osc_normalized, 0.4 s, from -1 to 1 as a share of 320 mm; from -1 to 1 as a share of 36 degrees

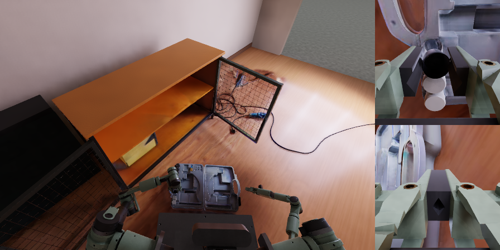R 464 -363 93, 44 66 -61, -1 -68 -74, 0. L 417 206 133, 0 0 -100, -4 -100 0, 25. Camera -97 78 1455, 67 3 -74, 3 -100 -1

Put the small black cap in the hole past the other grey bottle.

[0.000, 0.000, 0.000, 0.000, 0.000, 0.000, 1.00, 0.002, 0.000, -0.030, 0.000, 0.000, 0.000, 0.68]
